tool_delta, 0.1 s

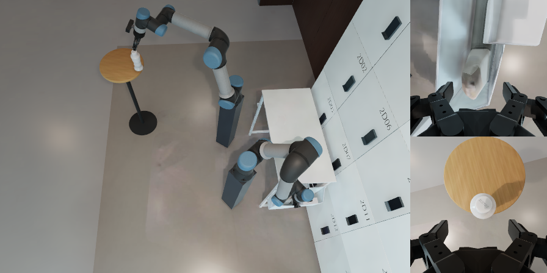R -446 1403 1417, -34 94 6, 19 0 98, 85. L 647 1952 505, -4 98 18, 20 19 -96, 72. Camera 1824, 1 89 45, 100 -2 0

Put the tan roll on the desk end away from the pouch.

R500500500 L501501536500500500500
